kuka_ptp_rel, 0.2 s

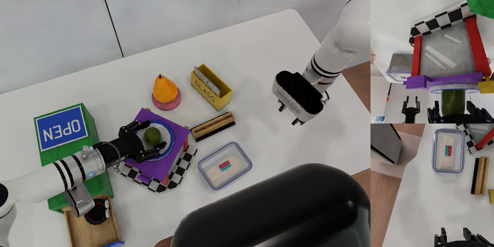R joints 39 64 -127 -95 -102 -81 115, 298 -299 135, 0 0 -100, 97 26 0, 41. L joints -18 -105 99 68 -102 -64 -90, 355 39 157, 24 -88 -41, 96 26 0, 61. Camera 99 56 767, 38 -15 -91, -36 -93 0

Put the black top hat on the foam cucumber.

R: GRIP(41.7)
L: PTP_REL {A1 1.88, A2 2.66, A3 -1.20, A4 1.98, A5 -1.40, A6 -2.36, A7 -0.34}
L: GRIP(60.7)
